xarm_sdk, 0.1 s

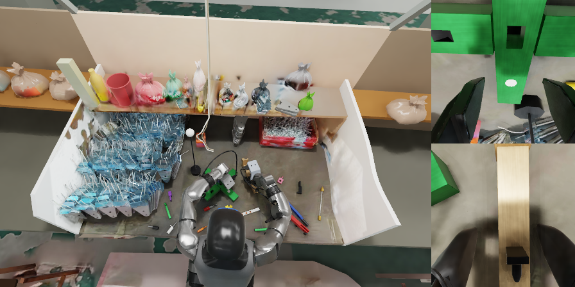R 397 -118 29, 50 23 -83, 38 -92 -2, 55. L 370 61 54, 19 19 -96, -75 66 -1, 57. Camera -134 31 1120, 56 4 -83, 7 -100 1
right.set_servo_cartesian([397.0, -118.2, 28.6, -178.4, -33.5, 21.6])
right.set_gripper_position(574)
left.set_servo_cartesian([369.6, 60.9, 53.6, -179.2, 15.5, -131.3])
left.set_gripper_position(588)

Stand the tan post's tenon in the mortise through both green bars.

right.set_servo_cartesian([407.5, -118.2, 20.2, -179.4, -34.0, 22.1])
right.set_gripper_position(577)
left.set_servo_cartesian([369.6, 60.8, 53.5, -179.1, 15.6, -131.3])
left.set_gripper_position(600)
